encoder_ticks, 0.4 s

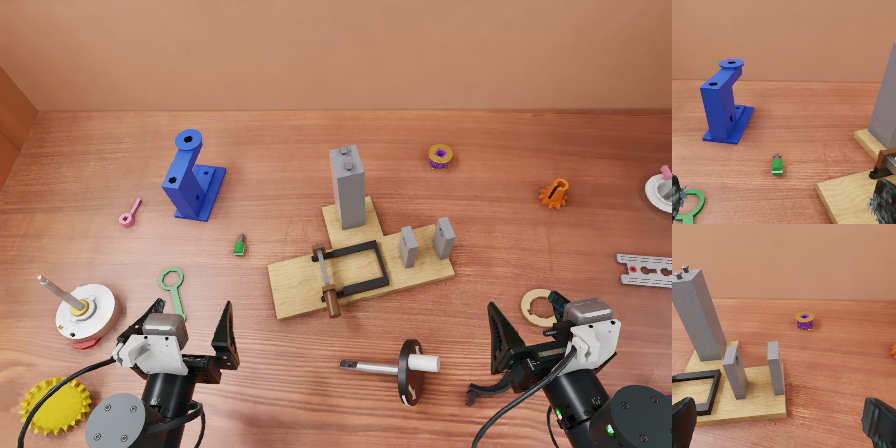R joints 13 20 9 -2 -3 7, 251 -183 202, 94 26 -20, 24 -96 -12, 81. L joints -1 2 0 -6 1 0, 242 249 176, 99 -1 -14, -1 -100 0, 92. Camera 54 8 754, 49 8 -87, 5 -100 -6
2201,2270,2154,2028,2017,2124,81,2041,2073,2048,1978,2056,2053,92

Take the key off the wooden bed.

2358,2527,2299,2014,2141,2231,64,2041,2073,2048,1978,2056,2053,92
